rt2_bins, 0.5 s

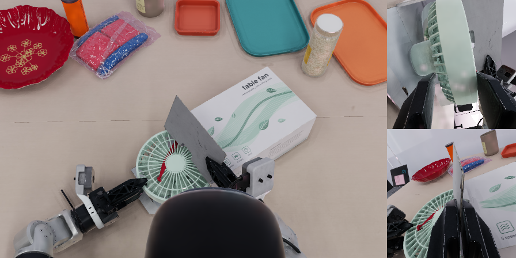R 299 -5 127, 80 61 -1, 56 -74 -37, 3. L 282 120 58, 56 -82 5, -21 -8 97, 39. Camera -60 14 815, 52 2 -85, 5 -100 1

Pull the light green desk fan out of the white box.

0 128 127 128 128 128 127 255 128 128 128 128 128 128 255
